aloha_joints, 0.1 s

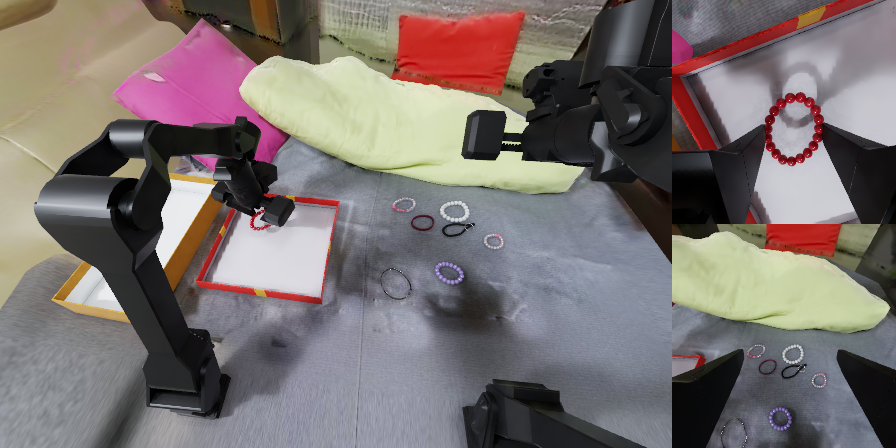R joints 1 70 74 -44 0 0, 354 -224 299, 77 1 -63, 1 -100 0, 86. L joints 1 108 72 -46 4 21, 367 229 42, 14 -6 -99, -34 -94 1, 49. Camera -45 4 570, 61 7 -79, 11 -99 0
[0.024, 1.881, 1.250, -0.800, 0.067, 0.374, 0.57, 0.020, 1.217, 1.299, -0.766, 0.003, 0.006, 1.00]

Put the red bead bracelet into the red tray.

[0.023, 1.914, 1.208, -0.730, 0.063, 0.365, 0.51, 0.020, 1.217, 1.299, -0.766, 0.003, 0.006, 1.00]
